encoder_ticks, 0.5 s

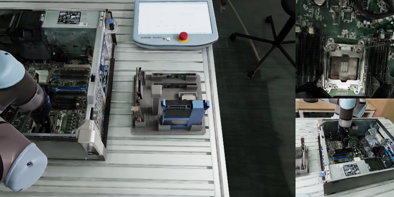R joints 54 -96 147 -145 -88 51, 342 -69 28, 7 0 -100, 100 7 7, 88. Camera 60 -361 734, 46 2 -89, 2 -100 -1
2667,956,3716,400,1047,2628,88

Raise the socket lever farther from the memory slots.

2672,962,3711,401,1047,2633,88
